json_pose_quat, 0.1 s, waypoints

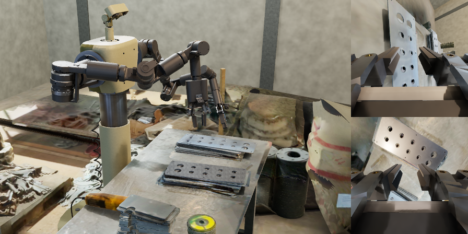R 472 -60 254, 13 -11 -99, -82 -57 -4, 31. L 498 320 119, 41 -69 -60, -6 -67 74, 38. Camera 948 -1674 900, -32 88 -34, 94 34 0
{"right": {"position": [0.472, -0.060, 0.254], "rotation": [0.018, 0.883, -0.462, 0.083], "gripper": 0.031}, "left": {"position": [0.498, 0.320, 0.119], "rotation": [0.401, 0.891, 0.059, 0.203], "gripper": 0.038}}

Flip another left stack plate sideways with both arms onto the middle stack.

{"right": {"position": [0.470, -0.062, 0.251], "rotation": [0.021, 0.882, -0.465, 0.080], "gripper": 0.032}, "left": {"position": [0.502, 0.310, 0.116], "rotation": [0.407, 0.887, 0.064, 0.210], "gripper": 0.040}}
